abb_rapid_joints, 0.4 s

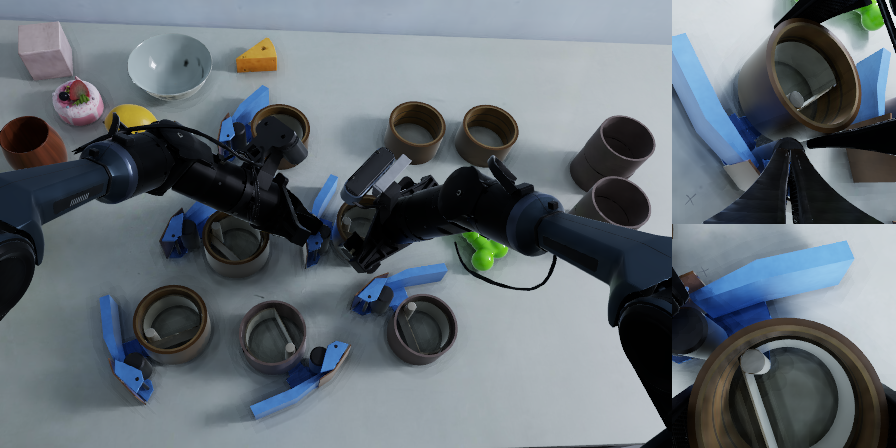R joints 22 107 -55 40 23 -62, 351 -101 40, 32 38 -87, 77 -64 0, 87. L joints -27 120 -73 -65 47 69, 341 -22 68, 2 -73 -68, -75 -46 47, 2. Camera 8 5 704, 46 -8 -88, -2 -100 9
T_ROB_R: MoveAbsJ [21.8,107.0,-55.2,39.8,23.1,-61.8], vmax, fine, tool0;
T_ROB_R: g_MoveTo 87.2;
T_ROB_L: MoveAbsJ [-26.8,120.2,-73.5,-64.6,47.5,69.4], vmax, fine, tool0;
T_ROB_L: g_MoveTo 1.6;

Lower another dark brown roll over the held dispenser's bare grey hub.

T_ROB_R: MoveAbsJ [21.8,108.1,-55.8,39.6,23.1,-61.6], vmax, fine, tool0;
T_ROB_R: g_MoveTo 76.7;
T_ROB_L: MoveAbsJ [-27.1,120.8,-73.3,-63.2,47.0,68.4], vmax, fine, tool0;
T_ROB_L: g_MoveTo 1.5;
